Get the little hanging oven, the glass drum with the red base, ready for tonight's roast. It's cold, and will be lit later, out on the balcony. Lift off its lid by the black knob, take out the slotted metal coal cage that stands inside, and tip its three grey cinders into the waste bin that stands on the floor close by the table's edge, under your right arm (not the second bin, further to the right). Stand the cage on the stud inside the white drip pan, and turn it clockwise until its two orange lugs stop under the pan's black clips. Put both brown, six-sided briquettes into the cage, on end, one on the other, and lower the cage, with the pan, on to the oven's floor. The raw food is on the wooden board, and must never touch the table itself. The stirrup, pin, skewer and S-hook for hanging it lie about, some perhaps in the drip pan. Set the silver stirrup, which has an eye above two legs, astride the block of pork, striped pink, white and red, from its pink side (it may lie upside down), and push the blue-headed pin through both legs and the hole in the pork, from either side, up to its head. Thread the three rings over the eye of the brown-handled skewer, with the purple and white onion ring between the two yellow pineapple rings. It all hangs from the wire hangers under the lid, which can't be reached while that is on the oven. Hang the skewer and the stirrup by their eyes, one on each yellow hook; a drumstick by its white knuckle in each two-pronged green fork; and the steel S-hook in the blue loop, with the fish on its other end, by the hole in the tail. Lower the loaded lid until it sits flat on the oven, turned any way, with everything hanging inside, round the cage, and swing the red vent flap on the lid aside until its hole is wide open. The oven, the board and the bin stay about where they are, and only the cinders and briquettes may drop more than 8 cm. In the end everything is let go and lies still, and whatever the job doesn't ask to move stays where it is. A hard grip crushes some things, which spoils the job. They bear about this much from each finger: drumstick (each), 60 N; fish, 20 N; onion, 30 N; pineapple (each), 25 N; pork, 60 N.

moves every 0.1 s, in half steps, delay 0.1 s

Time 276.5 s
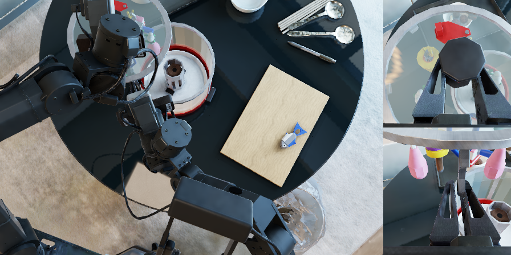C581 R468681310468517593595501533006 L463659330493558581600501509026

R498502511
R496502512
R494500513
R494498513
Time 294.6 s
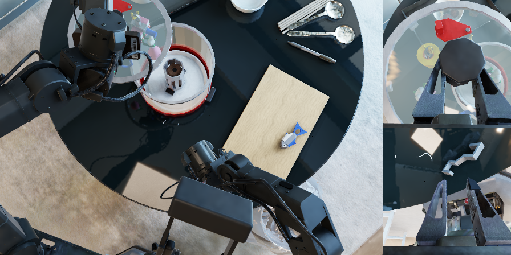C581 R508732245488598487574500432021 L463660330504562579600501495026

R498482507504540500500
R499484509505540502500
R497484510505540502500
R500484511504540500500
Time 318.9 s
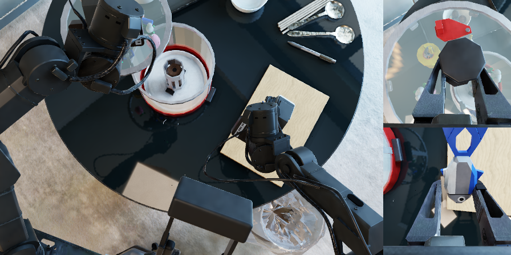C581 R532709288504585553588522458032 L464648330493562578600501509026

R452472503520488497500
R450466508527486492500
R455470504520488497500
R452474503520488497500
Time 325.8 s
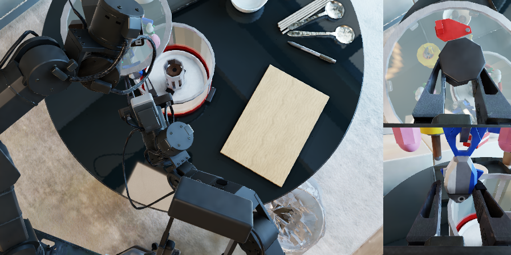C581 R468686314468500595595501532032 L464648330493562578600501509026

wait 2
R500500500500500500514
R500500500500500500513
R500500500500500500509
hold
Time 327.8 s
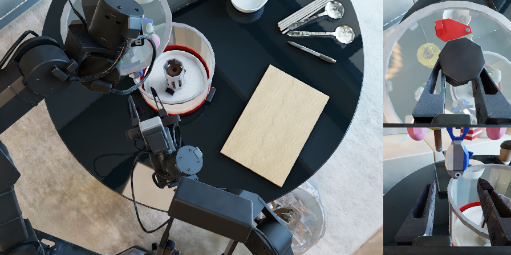C581 R473686299467499594594501533044 L464649330494562578600501507026

R577496482 L521504499500522500490
R557496494497502499500 L510502498502514499490
R553498489495500498500 L513502500502514499490
R560498484 L517502500500520500490
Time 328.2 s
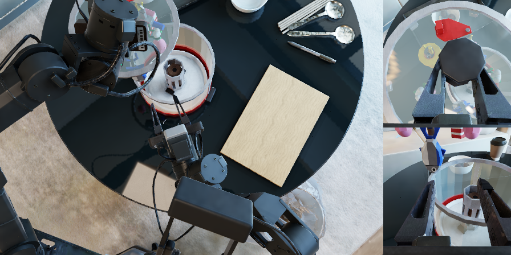C581 R484685297467502594594501533044 L468649329504562578600501494026

R577498482495500498500 L523502500499522498490
R584494486 L523502498501522497490
R579494482497500497500 L523502498501522497490
R577496482 L521502499501522497490
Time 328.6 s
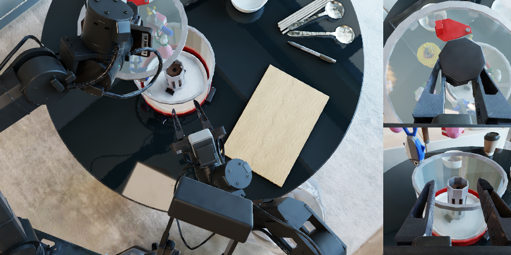C581 R499685294466505594594500534044 L473651328517563576597501477026

R579494482495500498500 L523500500501522497490
R579496482495500498500 L523500500501522497490
R579494484495502498500 L524498502501522497490
R579498482 L526498501501522497490
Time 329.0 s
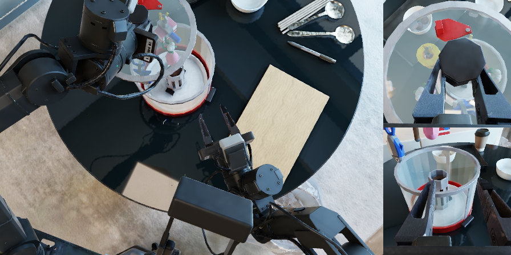C581 R515684291466508594594501534044 L478652327530563571592501460026

R579498482495500498500 L526498501503524497490
R579498482495500498500 L529498502503524497490
R579494484495500498500 L529502502501522497490
R579494482 L529502502501524497490
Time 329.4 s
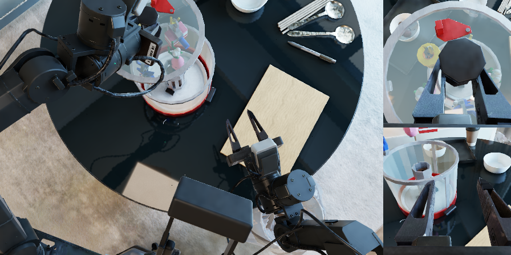C581 R529683287465511593593501535044 L483653327541563566584502446026

R580496481497502497500 L528502500501524497490
R580496481494502496500 L526500501501522497490
R579496482494502496500 L528498500500524496490
R573494484 L528496500500522496490
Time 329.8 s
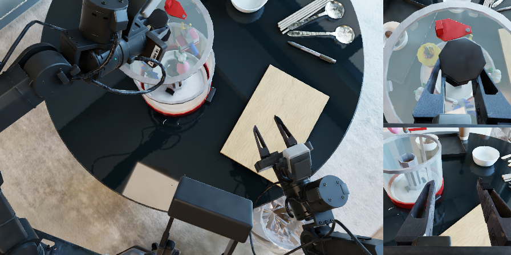C581 R544683284465514593593500536044 L487654326551563558574501433026

R550496490 L518496502501514497490
R540500492497502499500 L510494503501506497490
R537498491496500500500 L505492502
R540496492 L505490502
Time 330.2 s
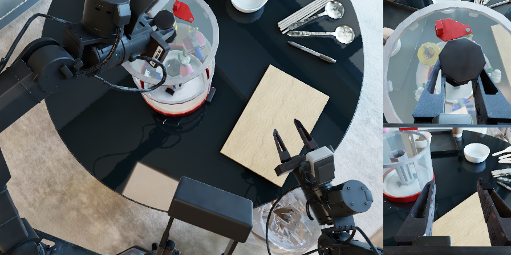C581 R551683283465516592593500536044 L488655326553564556572501431026

R531496493 L505490502
R523496494 L505492502
R519496495 L505494502
R518496496 L503496501
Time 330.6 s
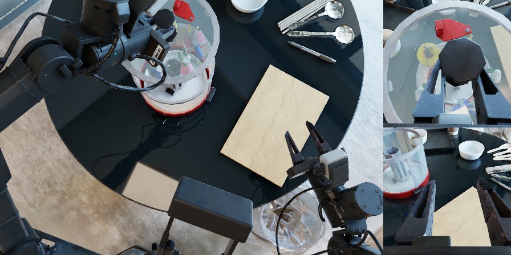C581 R555682282465516592594500535044 L489654326554563556572501430026

R518498496499500498500 L503496501
R518498496
R516498496
R509498497
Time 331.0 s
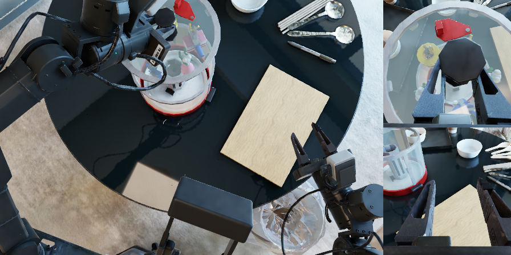C581 R558683281465517592593500536044 L489654327554563556572501430026

R504498499
R501496497
R501496497
R501496497
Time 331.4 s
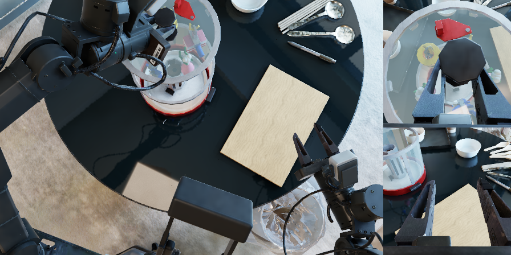C581 R559682281465517592594500535044 L489654327554562556572501430026

hold
hold
hold
hold
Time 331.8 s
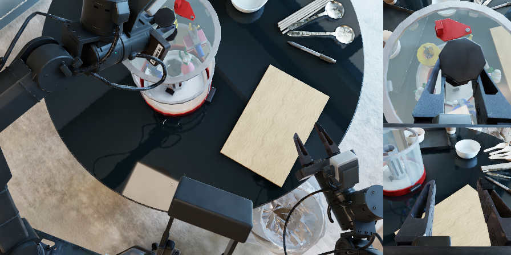C581 R559682281465516592594500535044 L489654327554562556572501430026

hold
L504510499500512500490
L507520495500524500490
L499534498500528500490
L494542500499528503490
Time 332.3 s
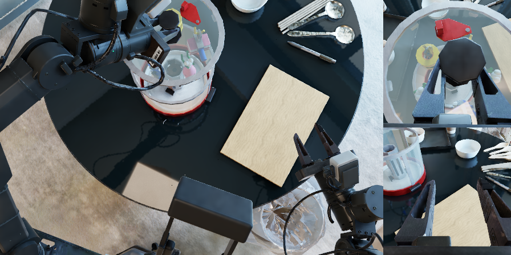C581 R559682281465517592594500535044 L491656325564561547560500420026

L491544503499528503490
L492542503499528503490
L492544503499528503490
L496546500497528503490
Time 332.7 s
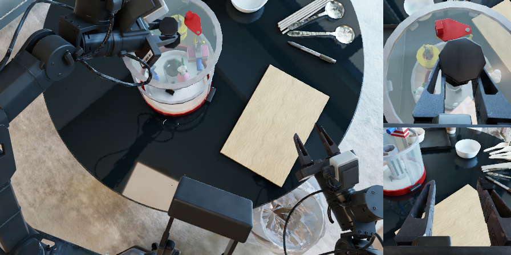C581 R559682281465517592594500535044 L491663325572560533541501409026

L494552500495528504490
L494556500496530501490
L494558500496530501490
L493558498494530502490
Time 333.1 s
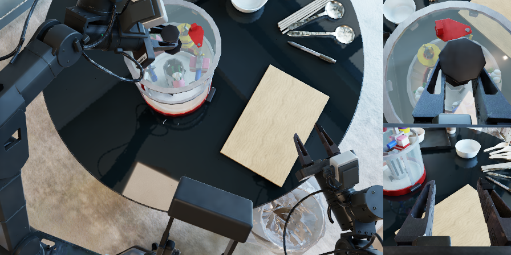C581 R559682281465517592594500535044 L491673325578561514517501401026

L493558498494526502490
L495550498494520502490
L494542496494516502490
L496532495496512500490
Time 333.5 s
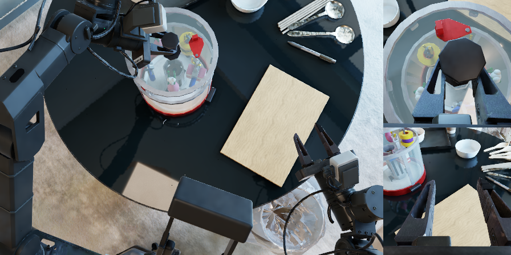C581 R559682281465517592594500535044 L490682325579561503503501400026

L494526496496508500490
L494522496494506502490
L493520494494504502490
L495518493494506500490
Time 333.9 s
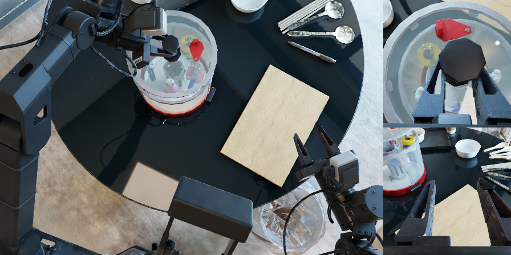C581 R559682281465517592594500535044 L490686326579561500499502400026

L495518493494506500490
L495520493494506500490
L495516491494504500490
L495508491494500500490
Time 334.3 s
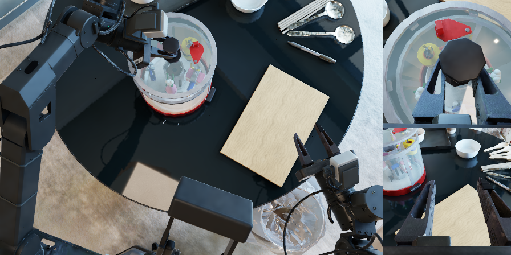C581 R559682281465517592594500535044 L490688326579561498496502400026

L495502491494500500490
L495500491
L495498491
L495500491494500500490
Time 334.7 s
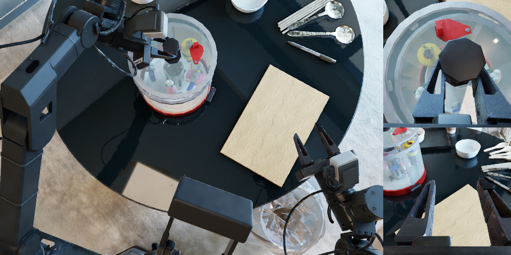C581 R559682281465517592594500535044 L490689326579561497496501400026

L495500493
L496500495
hold
hold
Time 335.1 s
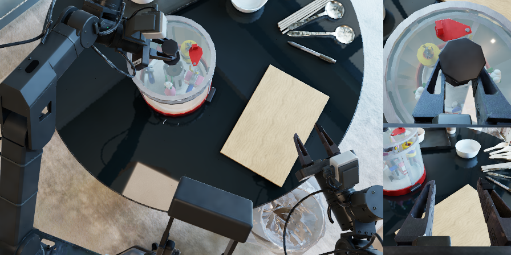C581 R559682281465517592594500535044 L489689325579561496496500400026

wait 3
L506504498
L509510495
L509514495
L507514495
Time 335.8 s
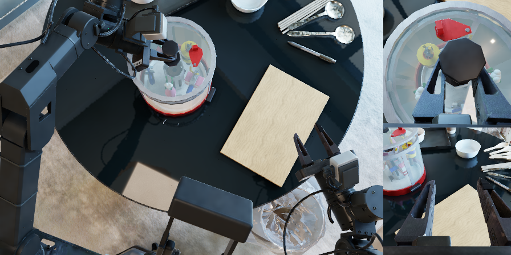C581 R559682281465517592594500535044 L490690324579561496496499400026

L506514498
L504514499
L502514499
L501514502
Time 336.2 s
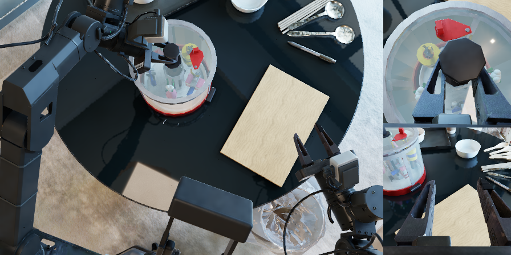C581 R559682281465517592594500535044 L490693324579561496496499400026

L501512504
L501508504
L501508502
L500508500
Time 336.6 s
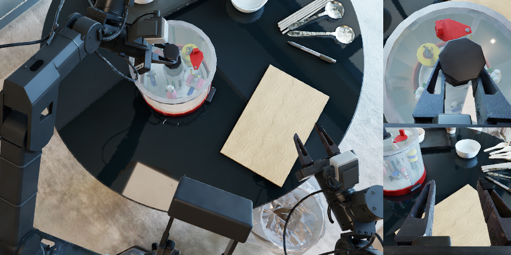C581 R559682281465517592594500535044 L490693324579561496496499400026

L500508500
L501506502
L501504502
hold
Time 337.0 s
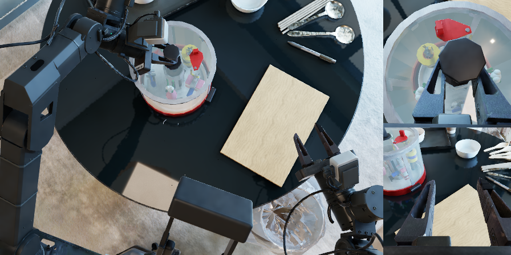C581 R559682281465517592594500535044 L490694324579561496496499400026

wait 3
L500502500498498501518
L500502500498498501518
L500502500500500500515
L497516497496498506500
L497518497496498506500
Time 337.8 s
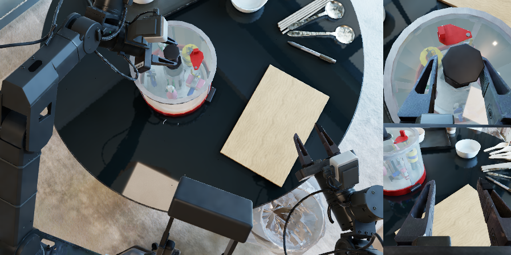C581 R559682281465517592594500535044 L491692325580560498496501400042

L497514497
L499510496
L499508498
hold
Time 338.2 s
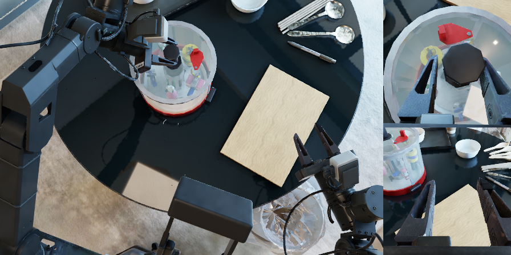C581 R559682281465517592594500535044 L491692325580560498496502400042

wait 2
L470498500
L441498501
L446502505
L464476507502488499500
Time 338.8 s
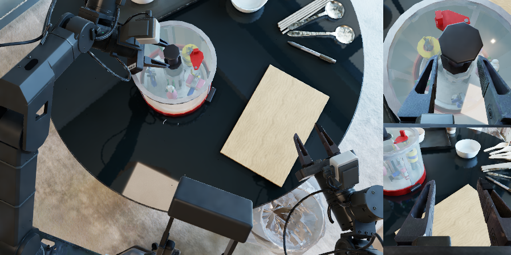C581 R559682281465517592594500535044 L483693325579561498498500400042

L478458504502480499500
L493434505504470499491
L511422502506464498491
L525428497505464496492
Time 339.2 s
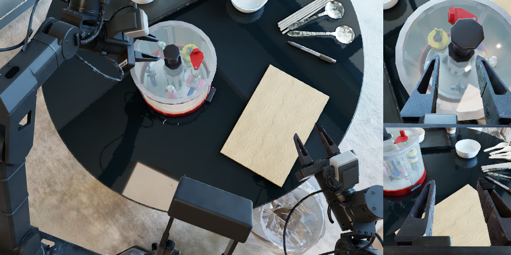C581 R559682281465517592594500535044 L482683326578561513517500402034

L524438495505464496500
L523452498503464497500
L523460498503466497500
L523466498503466497500
